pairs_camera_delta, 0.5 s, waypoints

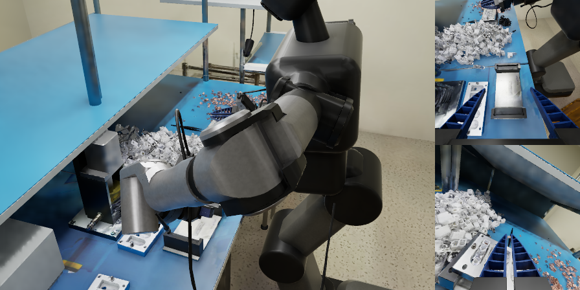R -10 -104 1390, -96 -2 26, 15 -85 50, 8. L -69 151 963, 27 19 94, 93 20 -31, 102. Camera 755, 0 -84 -54

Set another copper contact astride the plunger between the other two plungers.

R: position x=+10 y=+21 z=-11 rotation rx=-9.3 ry=+8.0 rz=+9.8 grip=-6 | L: position x=+0 y=+0 z=+0 rotation rx=+0.0 ry=+0.1 rz=+0.1 grip=+1
